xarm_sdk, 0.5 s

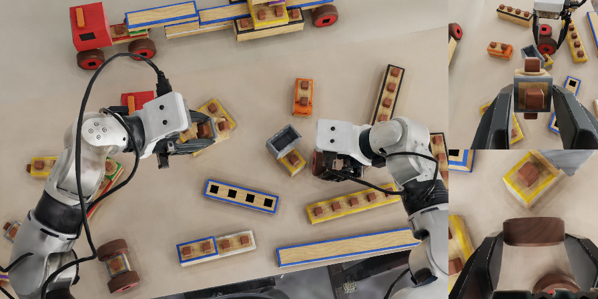R 328 -184 34, 8 48 -87, 98 -19 -2, 51. L 347 17 186, 16 -84 -51, -99 -12 -12, 31. Camera 70 17 929, 31 -3 -95, -10 -100 0
right.set_servo_cartesian([327.5, -183.9, 33.7, -178.6, -29.2, 78.3])
right.set_gripper_position(539)
left.set_servo_cartesian([347.4, 16.6, 186.4, -167.1, -58.3, -94.2])
left.set_gripper_position(323)

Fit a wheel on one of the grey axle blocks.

right.set_servo_cartesian([328.8, -182.8, 66.6, -178.9, -29.6, 78.5])
right.set_gripper_position(109)
left.set_servo_cartesian([347.4, 16.7, 186.4, -167.1, -58.3, -94.3])
left.set_gripper_position(0)
